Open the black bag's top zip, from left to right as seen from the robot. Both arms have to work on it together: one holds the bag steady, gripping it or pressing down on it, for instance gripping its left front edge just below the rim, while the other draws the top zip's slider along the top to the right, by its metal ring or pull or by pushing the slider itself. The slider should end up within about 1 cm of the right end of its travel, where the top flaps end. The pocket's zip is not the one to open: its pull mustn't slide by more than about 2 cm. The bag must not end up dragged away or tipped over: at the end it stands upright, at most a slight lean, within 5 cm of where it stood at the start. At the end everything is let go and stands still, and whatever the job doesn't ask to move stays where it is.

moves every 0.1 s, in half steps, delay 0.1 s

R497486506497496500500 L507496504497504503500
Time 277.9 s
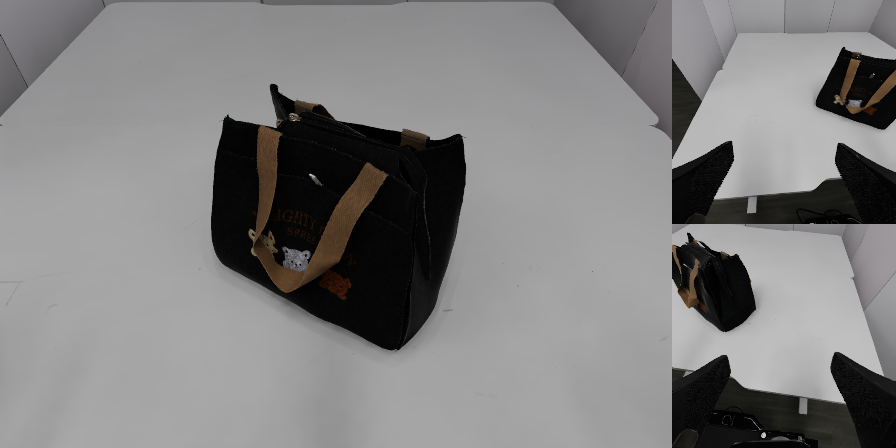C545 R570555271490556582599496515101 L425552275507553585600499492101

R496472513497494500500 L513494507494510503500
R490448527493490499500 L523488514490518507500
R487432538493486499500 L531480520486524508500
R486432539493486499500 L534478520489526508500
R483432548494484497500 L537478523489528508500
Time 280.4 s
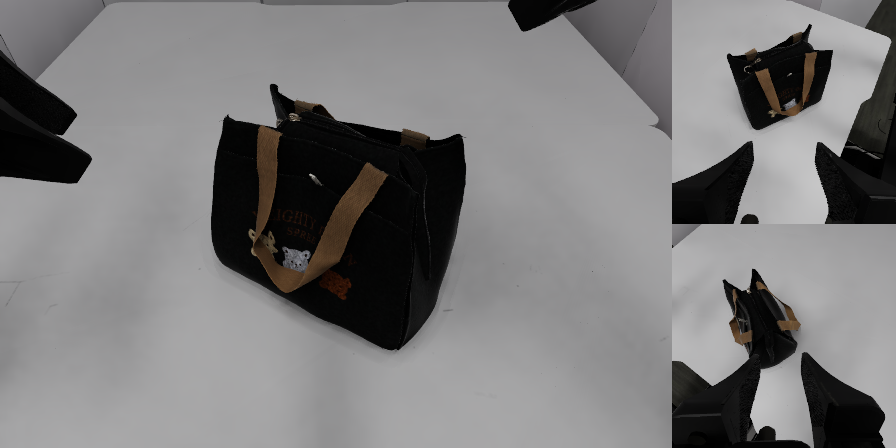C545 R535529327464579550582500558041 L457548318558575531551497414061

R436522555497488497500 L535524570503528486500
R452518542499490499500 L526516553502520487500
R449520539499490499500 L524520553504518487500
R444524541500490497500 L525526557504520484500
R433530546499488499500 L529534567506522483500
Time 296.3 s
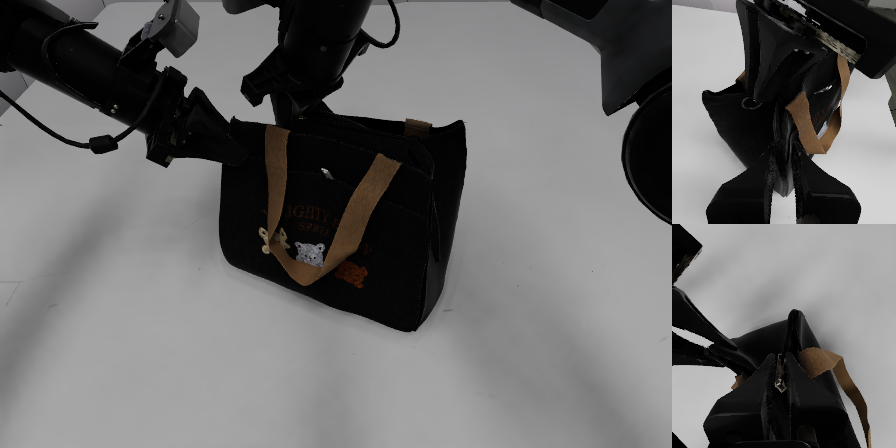C545 R490568358469590530572501570010 L477574350575565510517496402014

R497494494 L499496504
R497494494 L499496504
R499494496 L499496504
R497496494 L499496504
R499496496 L499496504
R499496496 L499496504
R499496496 L499496504
R499496496 L499496504
R499496496 L497496506
R499496496500500500514 L499496504
R499496496 L499496504
R497496497 L499496504
R506508509496510504491 L497496506
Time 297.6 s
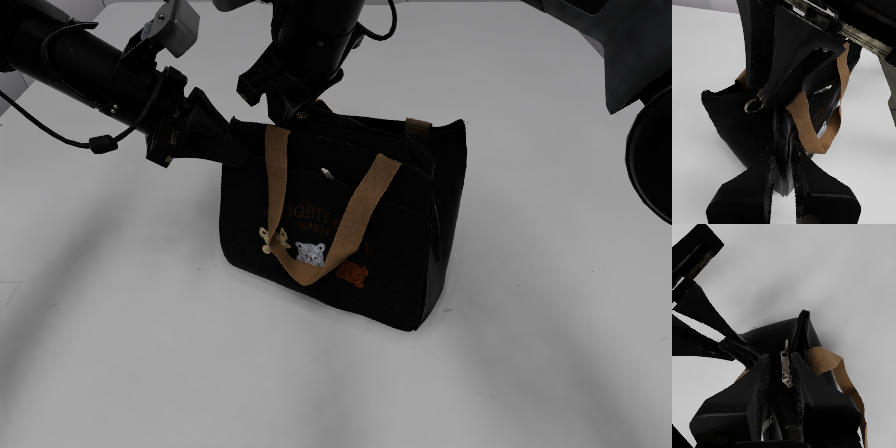C545 R489566356469590529567499574022 L477574350575565510517496401014

R517516520497514503490 L497498506
R518516524497514503494 L499498504
R515514524500512503500 L499498504
R511508520501508501500 L499498504
R506508514 L499498504
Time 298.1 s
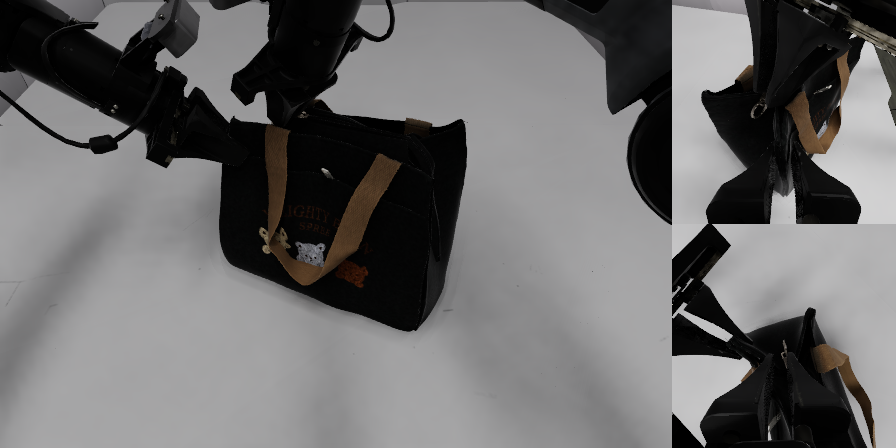C545 R489566355468590528569502572013 L477574350575565510517496401014

R504508510 L499498504
R500506506 L499498504
R501504501 L499498504
L499498504
R500500497 L497498503
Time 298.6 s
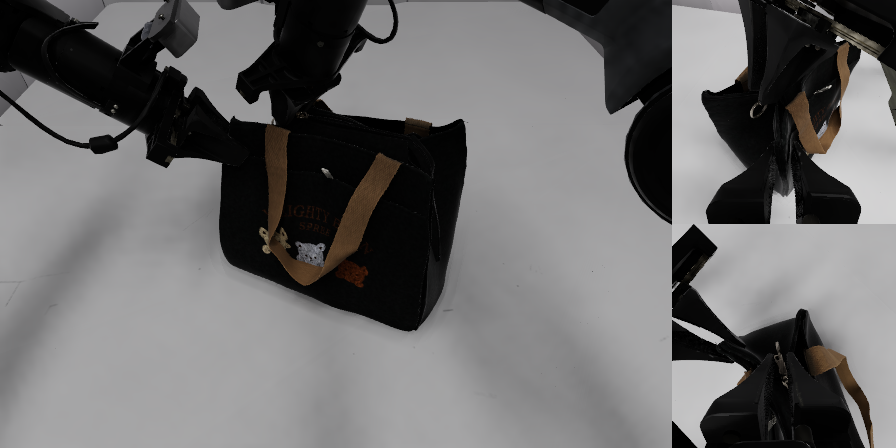C545 R489567357468590529570502571013 L477574350575565510517496401014

R500498497
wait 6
R501498499500500500487
R501498499500500500487
hold
hold
hold
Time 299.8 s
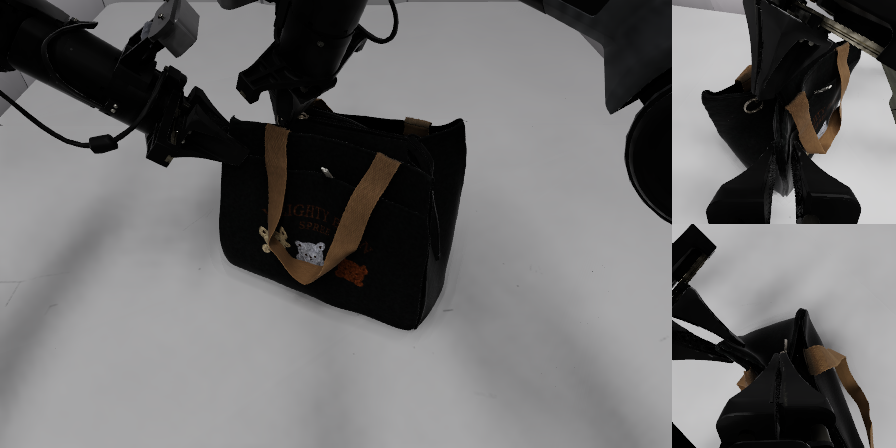C545 R490567357468590530571502571000 L477574350575565511517497402013

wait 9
R500498500
R500494500501500501500
R500488500503500503500
R499484501504500504500
R497486503504500504500
R496486504506500506500
R494486506506500506500
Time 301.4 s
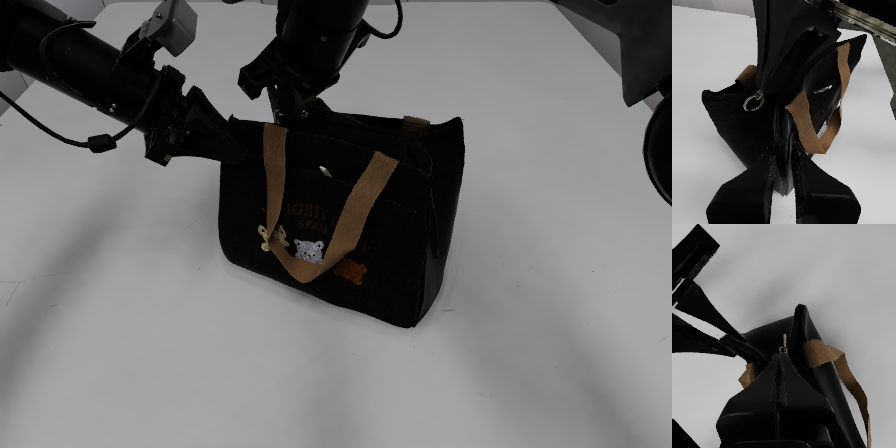C545 R490565356468590530571501571000 L477574351575565511517497402013

R494486508506498506514 L503500497
R494486508506496506510
R496486513506494506515 L503500497
R498486516506492506508 L503500497
R498486516506492506505 L503500497
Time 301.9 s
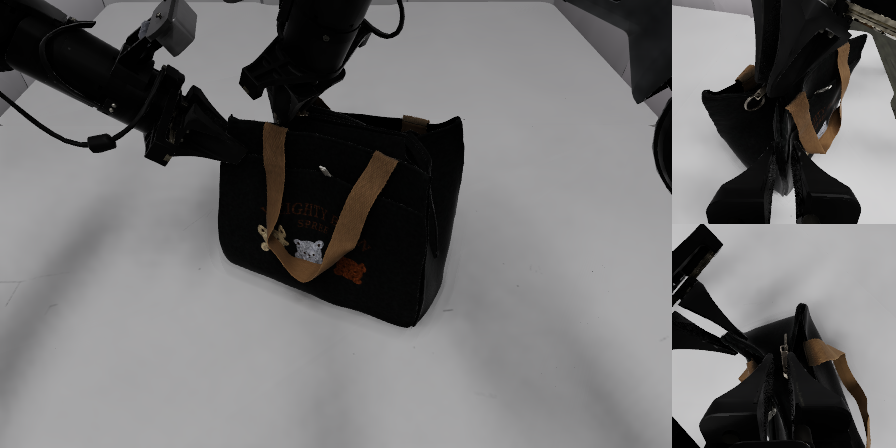C545 R490565356467590530569502572015 L477574351575565511518497402013

R496486516506492506500
R494488511504496504500
R493492510504498504500 L503500497
R493496507
R493496507
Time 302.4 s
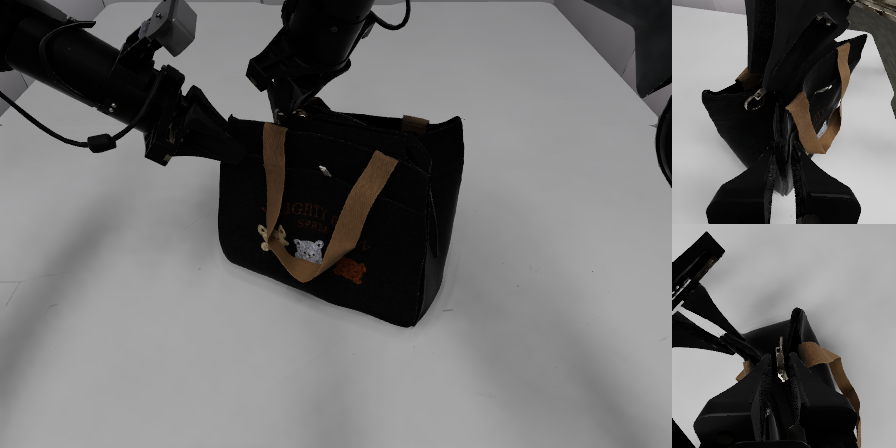C545 R491563357465589530567502574018 L477574351575565511518497402013

R493496507
R493496507
R496496507
R496496507
R497496506
R499498504
R499498501
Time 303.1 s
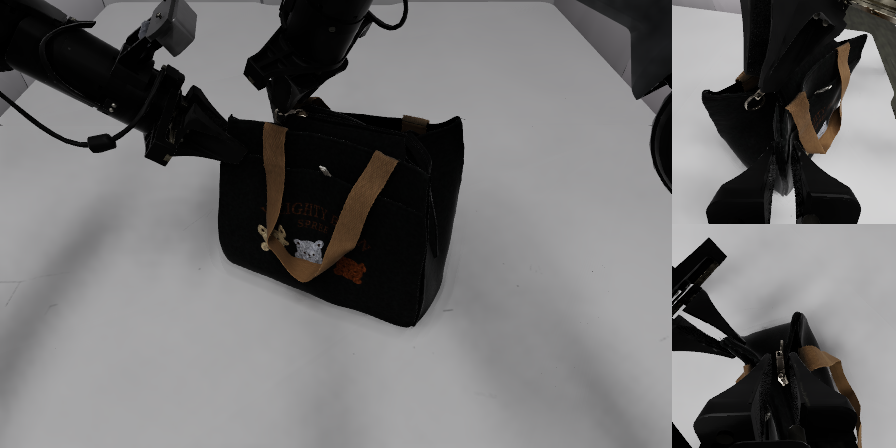C545 R490563358464588531567502574018 L477574351575565511518497402013

hold
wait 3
R501504499
R501506499
R501514499
R501516499
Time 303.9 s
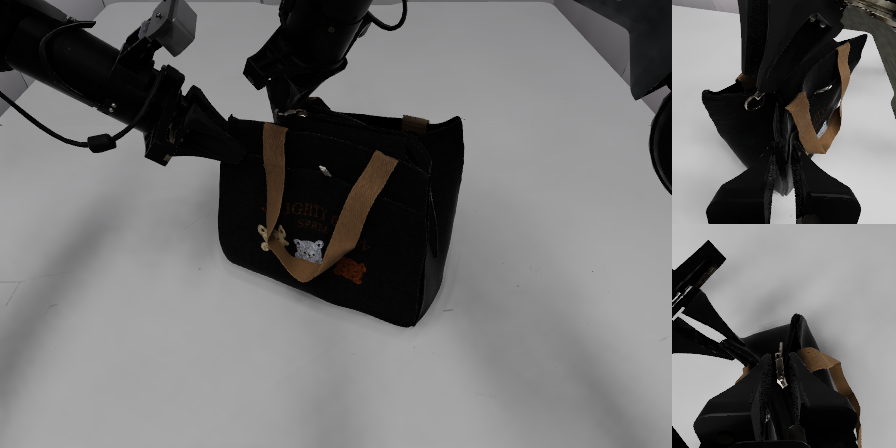C545 R490564358463588531567501574018 L477574351575565511518497402013

R501512499
R501506499
R501506499
R503504497
R503500497
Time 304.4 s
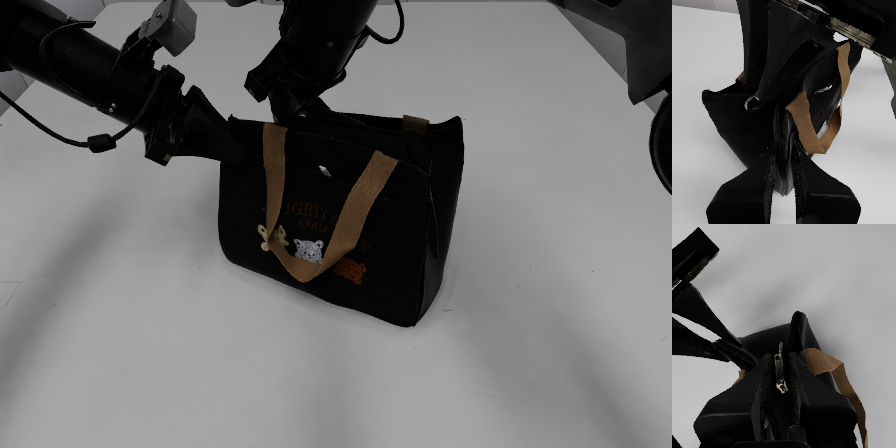C545 R490566359464588531567502574018 L477574351575565511518497402013

R503498497
R503496497
R503496497
R503494497
R501494499
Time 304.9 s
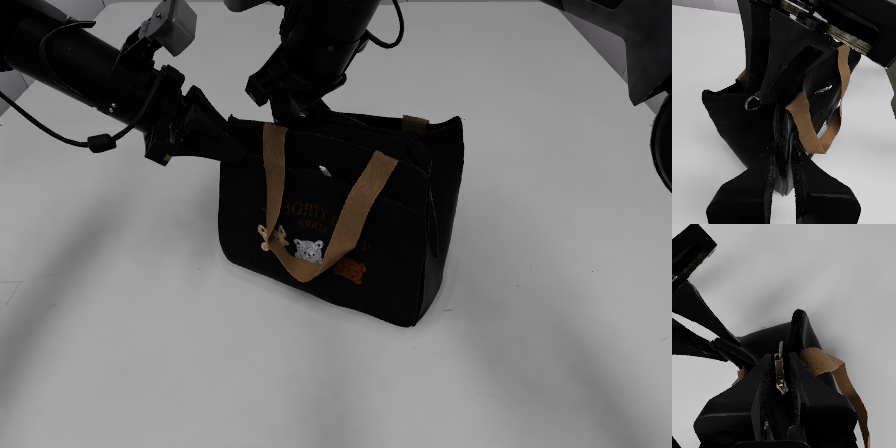C545 R490567358464588531567502574018 L477574351575565511518497402013

R501494499
hold
hold
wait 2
R500502500500500500493
R500502500500500500493
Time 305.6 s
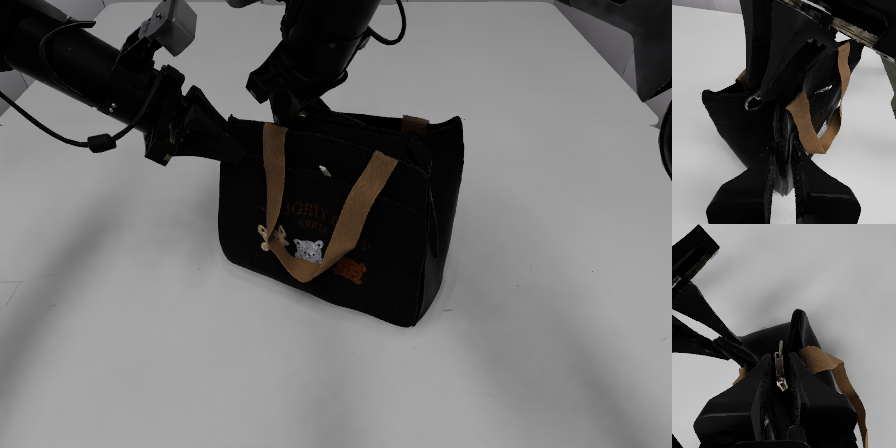C545 R490566358464588531567502574017 L477574351575565511518497402013

R500500500500500500495
hold
hold
hold
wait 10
R500500500500500500489
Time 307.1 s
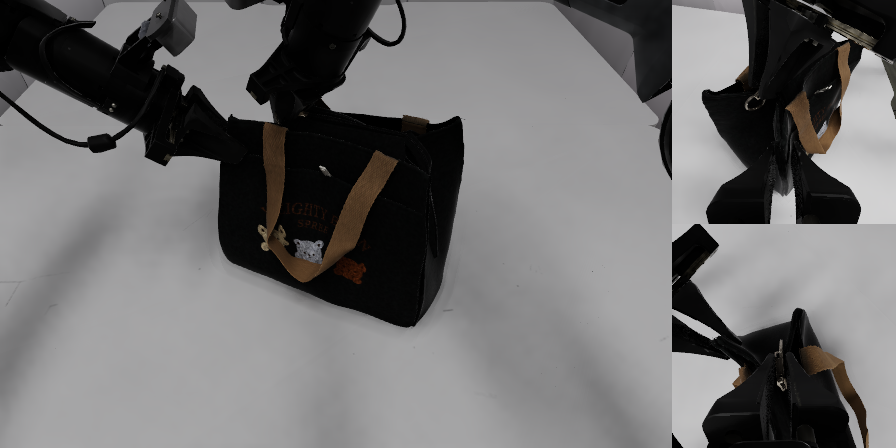C545 R490567358464588531567502574011 L477574351575565511518497402013

R500500500500500500489
R500500500500500500493
R500500500500500500493
R500500500500500500493
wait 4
R499498499503496506493
R499498499507492510493
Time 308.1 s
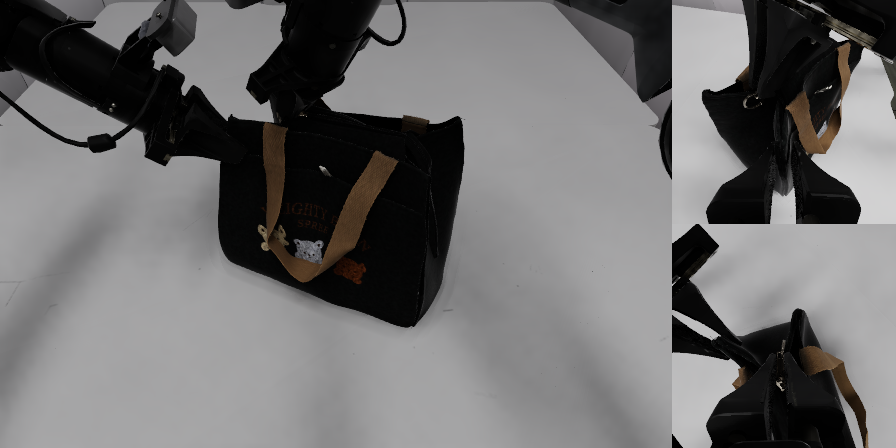C545 R490567358463588531567502575008 L477574351575565511518497402013

R499496499513488521493
R499494499517484528493
R500494497520482534493
R499492496519482537493
R499492496519482537493
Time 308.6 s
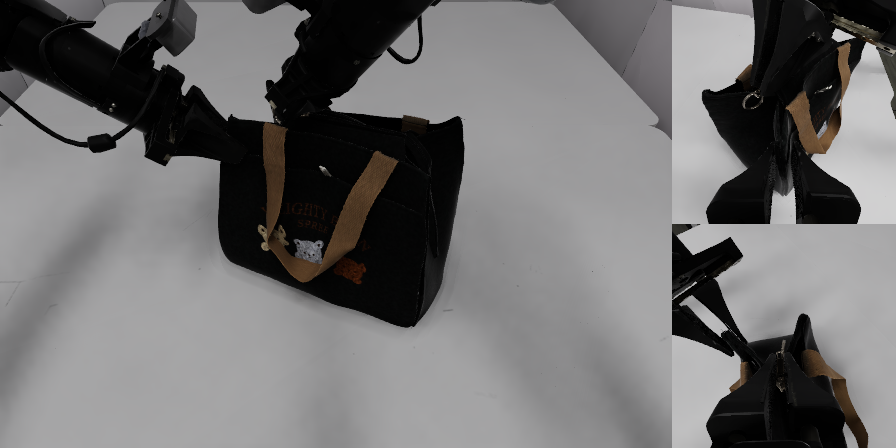C545 R490566358446577534556502583008 L477574351575565511518497402013

R499492496518482538493
R499492496518484538493
R500492494518482538493
R506494492515486533493
R511494489512488527493
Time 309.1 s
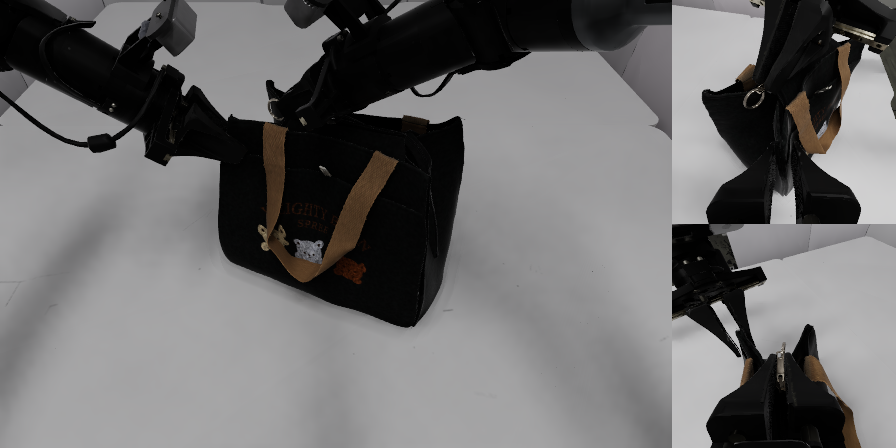C545 R490565357424555535543502590008 L477574351575565511518497402013

R523496489508492517493
R533496485504494510493
R537498483
R540498483
R545500481
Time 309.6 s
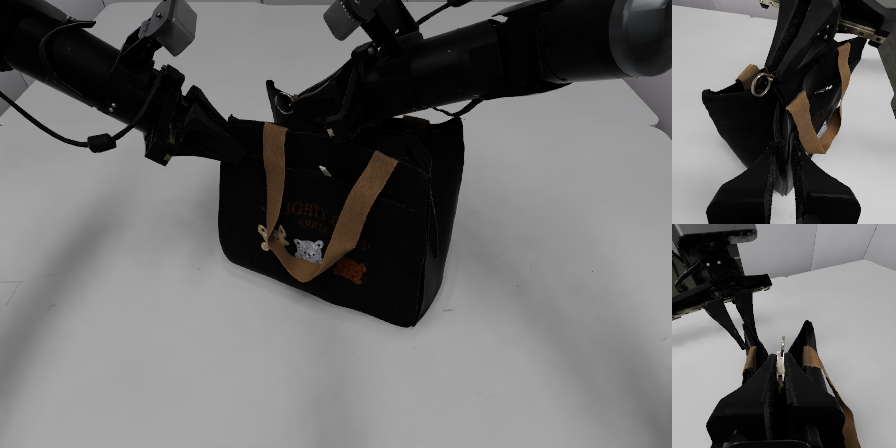C545 R494564355418546535540502592008 L477574351575565511518497402013

R554500478499498499493
R562502472497496497493
R571502469496496496493
R571502469496494496493
R564504471496496496493
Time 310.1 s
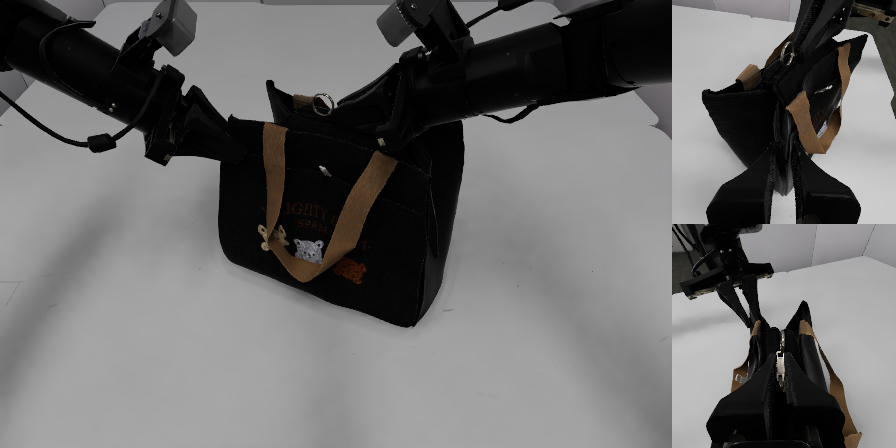C545 R505564350418547533539502592008 L477574351575565511518497402013

R554504475497496497493
R537504483
R531504486
R528504486
R528504486497498497493
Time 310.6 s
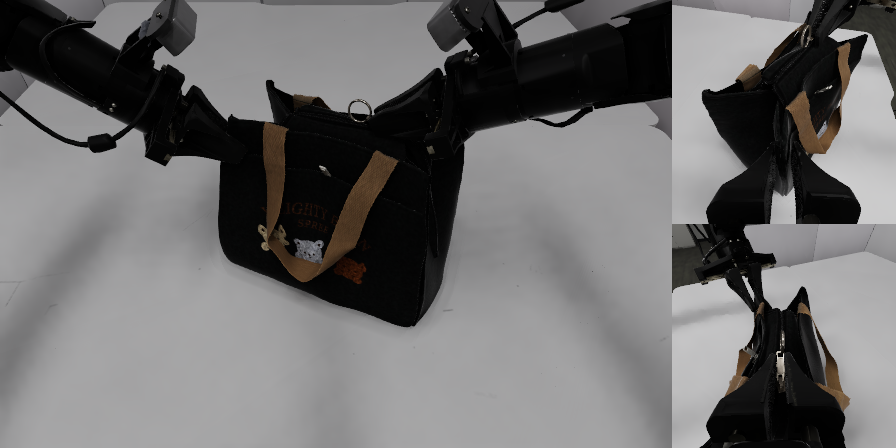C545 R514563347418548532538502593008 L477574351575565511518497402013

R527504488
R524504487
R520504489
R521506490
R524506490
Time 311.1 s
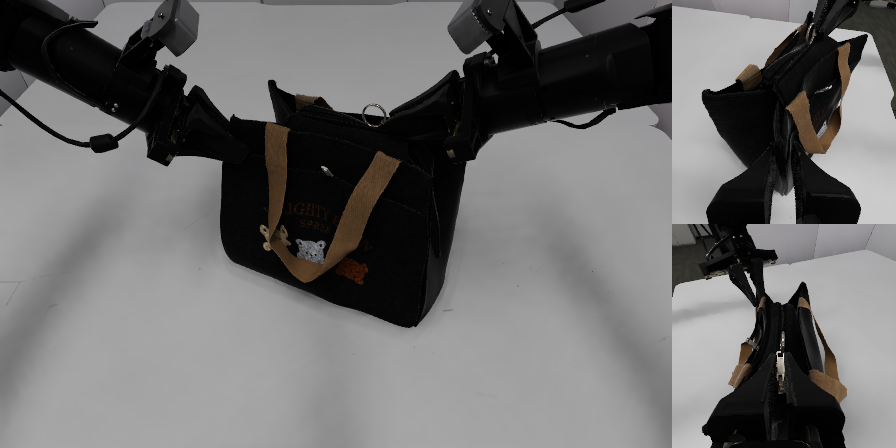C545 R517563346419549531537502593008 L477574351575565511517497402013

R523506492
R520506495 L494502503
R520506497 L491502503
R518506499 L491500503
R516506499 L491500503
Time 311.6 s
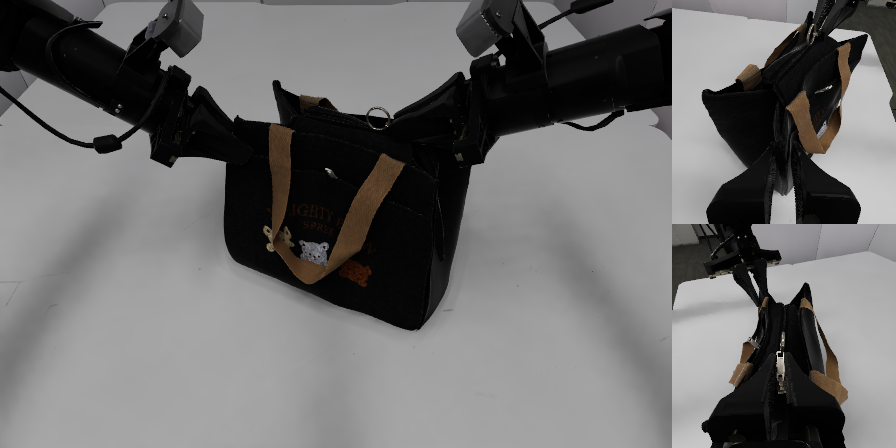C545 R518563344418549530535501594008 L478574350575565511516497401013

R516506502 L490502504
R516506502 L490500504
R516506502 L490500504
R516506502 L490502504
R516506502497502500523 L490502504
R516506502497502500523 L490500504
R513506499497502500516 L491500503
R493506490 L500502500
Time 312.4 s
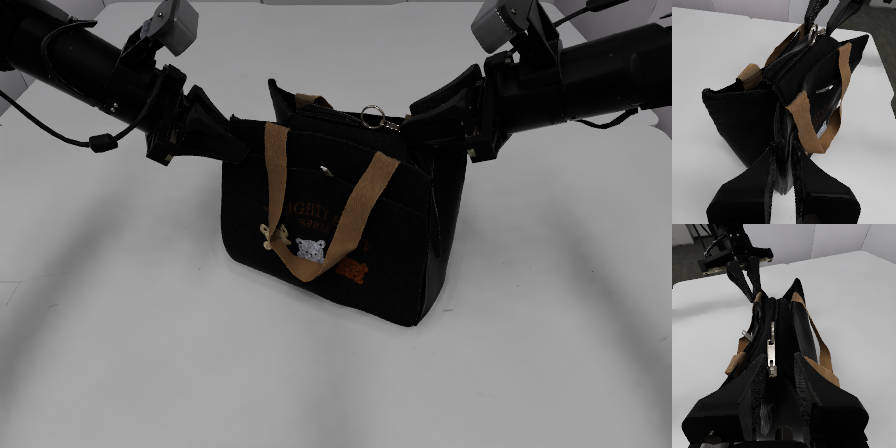C545 R521563346419549533538501592028 L477574351575565512518497402013

R487506487497496500500 L504502499
R487502490 L504502499
R490502493 L504500499
R494496494 L504502499499502499538
R499490496 L503502497499502499538
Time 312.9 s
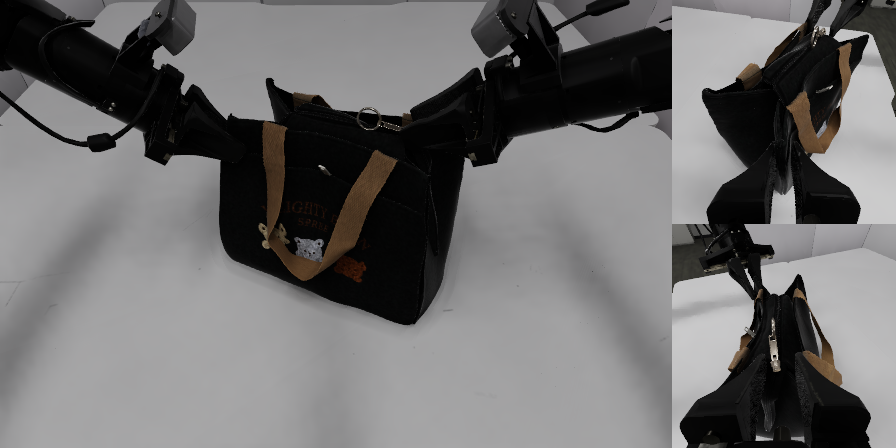C545 R521564345419549532538502593029 L476574351575565512518497402017

R507468485497500500500 L504498499499500499529
R514446475 L509490497496498496509
R522436456497502497500 L504484496
R527438445497504494500 L497480494
R530448442494506494500 L494478494
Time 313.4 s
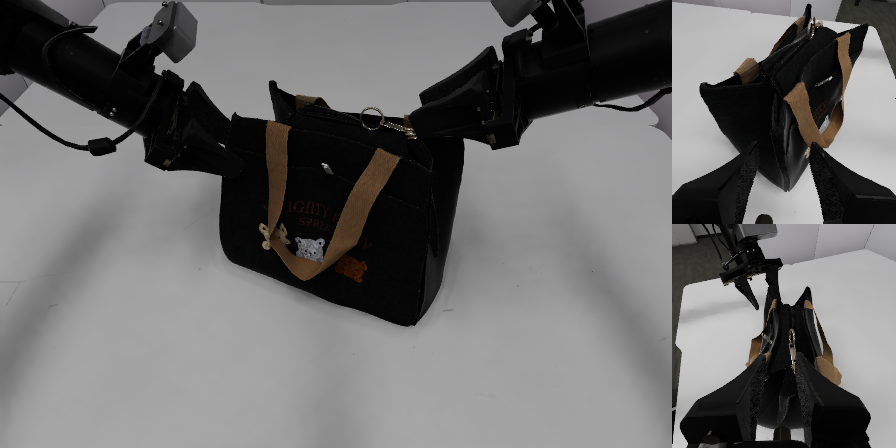C545 R522556340420551531537502593029 L476576352574567512518498402050

R529460447494508494500 L479460487499500499500
R526468452494508494500 L466442477499498499500
R517482469496506496500 L464428460497492503500
R511494486 L468426447496488507500
R507500499 L476438442493488507500
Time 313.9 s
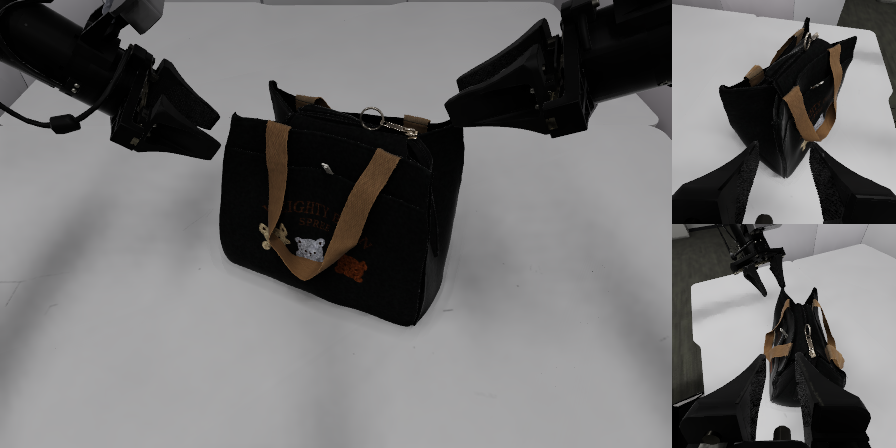C545 R526548329423555533541503591029 L470567349572567515521499402050

R506500503 L479446439493486507500
R506500503 L481456443491486506500
R504500504 L483462449493486504500
R503500503 L485468456494488503500
L488474462496490504500
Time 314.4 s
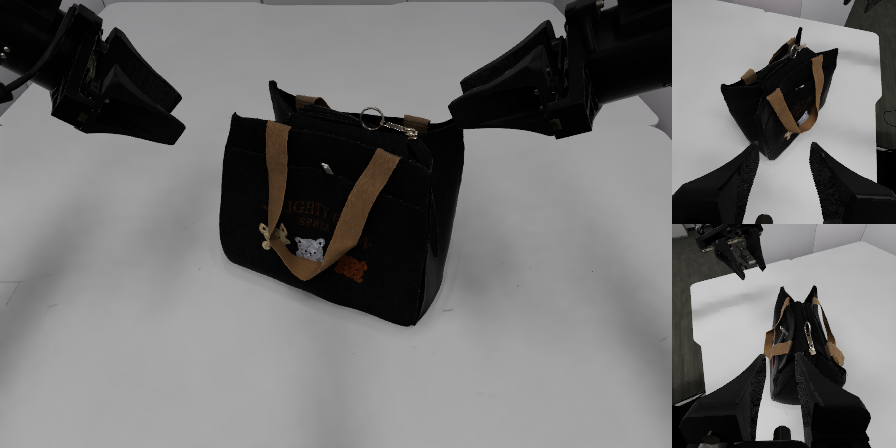C545 R527548329423555533541504591029 L466557340567571520531498405050

L493484473496494501500
L495486477496496501500
L496488479496496501500
L495488474496496501500
L496488473496496501500
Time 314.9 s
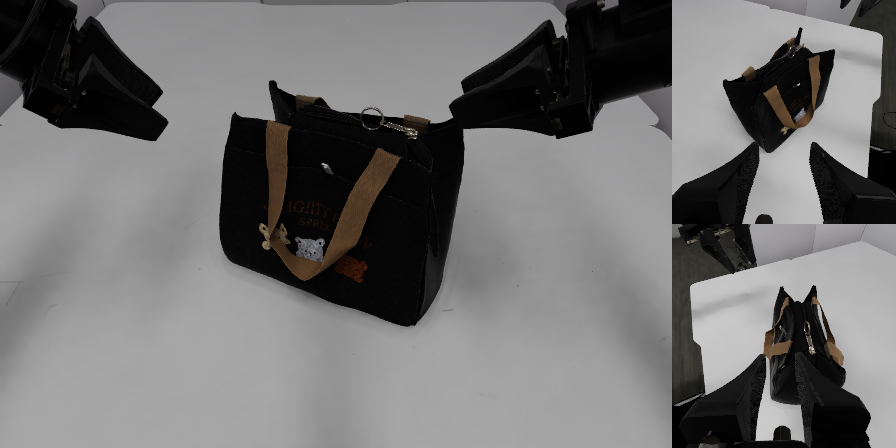C545 R527548329423555533542504591029 L464553336564573523535499406050

L496488473496496501500
L496488476
L499490479496498499500
L500494483
L502496487
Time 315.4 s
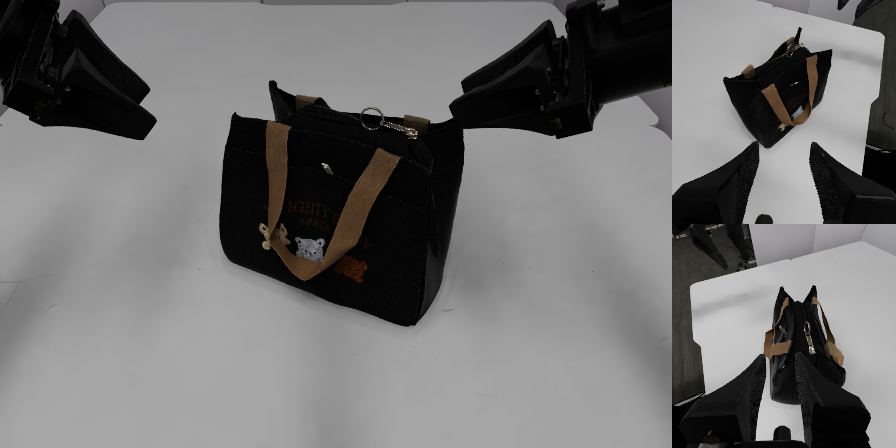C545 R527548329423555533542504591029 L463552334563574524537499407050

L502498487
L502498487
L500498489
L501498493
L501498496
